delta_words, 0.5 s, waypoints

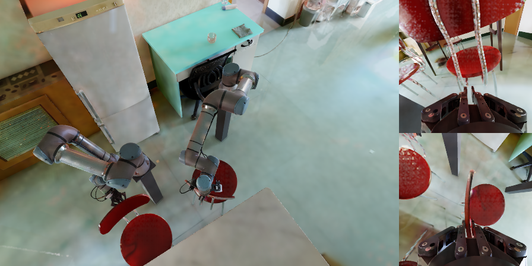R 42 1501 451, 7 99 11, 47 -13 87, 18. L -534 1758 434, 64 59 -50, -74 27 -62, 13. Camera 1455, 0 86 51, 100 0 0

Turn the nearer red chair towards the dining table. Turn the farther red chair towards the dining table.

R right 15 near 5 ccw 1 close 17 L right 0 tipaway 0 close 1
